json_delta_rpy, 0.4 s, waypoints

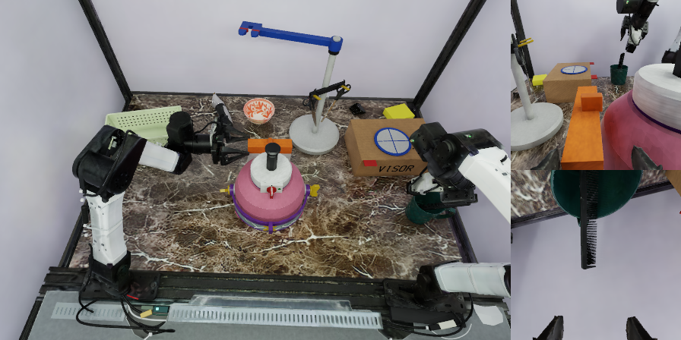R 209 -465 208, 15 -67 -73, 96 -7 26, 50. L 360 83 169, 0 -100 0, -100 0 0, 55. Camera -198 36 863, 56 2 -83, 4 -100 0

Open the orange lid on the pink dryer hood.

{"right": {"position": {"x": -0.2, "y": -0.1, "z": 0.0}, "rotation": {"roll": -0.1, "pitch": 0.0, "yaw": 0.0}}, "left": {"position": {"x": 7.4, "y": -11.0, "z": -3.7}, "rotation": {"roll": 0.1, "pitch": 0.1, "yaw": 0.3}, "grip": 0.56}}
